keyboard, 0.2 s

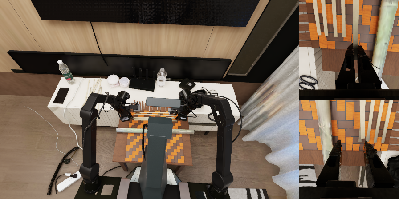R 181 925 497, -38 93 1, 2 0 100, 29. L -115 963 503, 37 93 2, 3 1 -100, 7. Camera 1049, 1 83 56, 100 -1 0

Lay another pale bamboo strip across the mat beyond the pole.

L> d12 s2 e3 x7
